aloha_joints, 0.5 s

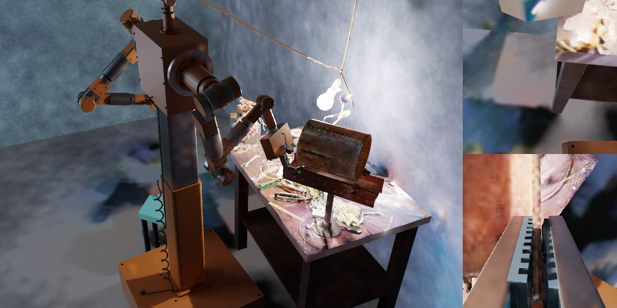R joints 107 -105 -99 -111 -43 116 48, 345 -290 284, 19 -41 -89, -87 -49 4, 3. L joints -38 -91 102 -129 23 30 -17, 265 390 191, 76 0 -65, 0 -100 0, 88. Torso joints 370. Base. Camera -624 -1557 1426, 40 72 -56, 87 -49 0
[-0.669, -1.585, 1.773, -2.256, 0.402, 0.523, -0.295, 1.00, 1.869, -1.836, -1.720, -1.933, -0.753, 2.024, 0.835, 0.04, 0.370, 0.000, 0.000, 0.000]

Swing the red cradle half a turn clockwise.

[-0.669, -1.585, 1.773, -2.256, 0.402, 0.523, -0.295, 1.00, 2.227, -2.011, -1.533, -1.329, -0.939, 2.013, 1.450, 0.00, 0.370, 0.000, 0.000, 0.000]
